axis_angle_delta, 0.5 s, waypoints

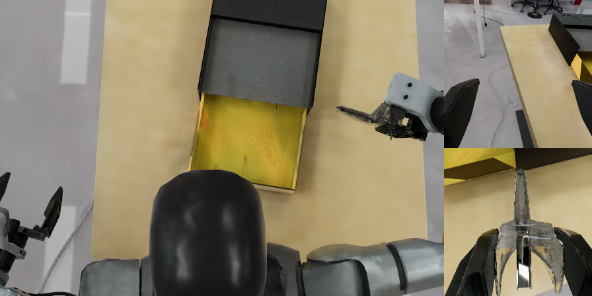R 259 -283 135, 20 52 -83, 91 -41 -4, 44. L 153 285 187, 91 -33 -26, -32 -94 8, 82. Camera 29 0 1027, 20 -1 -98, -4 -100 0

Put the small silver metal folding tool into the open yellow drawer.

right position: 0.6 0.1 1.1; rotation: 0.09 -0.99 0.04 2.2; gripper: 0.0
